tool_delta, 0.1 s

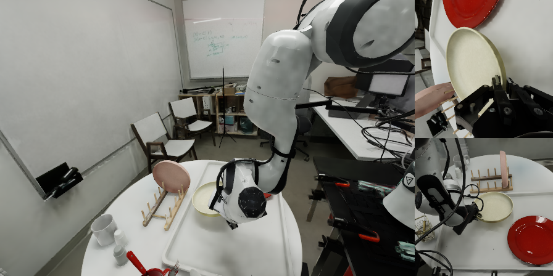R 25 592 484, -18 80 58, 31 60 -73, 14. Camera 670, -3 44 90, 100 7 0

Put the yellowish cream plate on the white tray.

R495525534497496506486
